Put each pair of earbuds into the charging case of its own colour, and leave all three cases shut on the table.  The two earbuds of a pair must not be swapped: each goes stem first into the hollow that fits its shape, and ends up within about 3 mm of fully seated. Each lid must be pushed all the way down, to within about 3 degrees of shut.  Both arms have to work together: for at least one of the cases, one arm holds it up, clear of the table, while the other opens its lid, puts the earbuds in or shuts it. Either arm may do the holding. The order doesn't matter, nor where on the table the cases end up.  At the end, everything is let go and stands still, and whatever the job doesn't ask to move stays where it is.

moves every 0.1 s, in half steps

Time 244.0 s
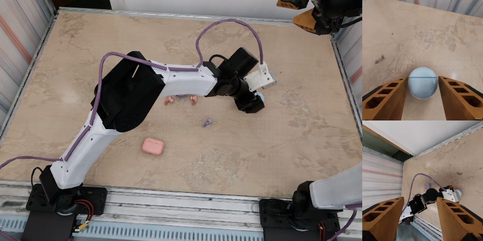C561 R556590367446564554575566498060 L562668364570569518528498404049

R501504502 L498556505503500507500
R501504502 L498556505502500506500
R501504502 L500552504502502506500
R500504500 L500550504
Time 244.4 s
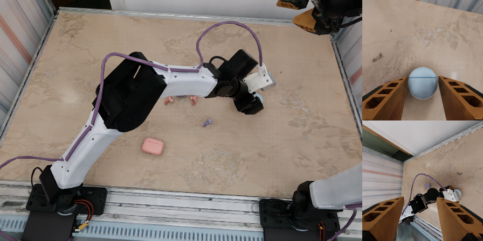C561 R556590367446564554575566498060 L562670364569570518528497404049

R500504500 L500546504
R500504500 L500542506
R500504500 L500540506
R500504500 L500542506
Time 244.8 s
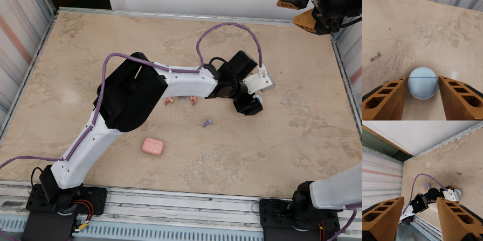C561 R556590367446564554575566498060 L562672364569570518527498404049

R500504500 L500536504
R500504500 L500520504
R500504500 L501502504
hold
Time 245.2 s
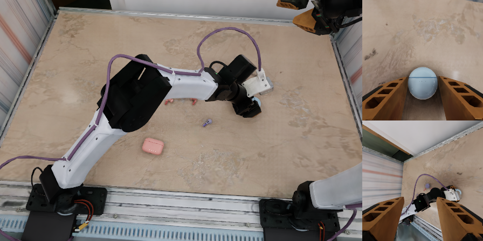C561 R556590367446564554575566498060 L562676365568571519527499404049

hold
L497504499
L497504499
L497504499
L497504499
L497504497
L497504499
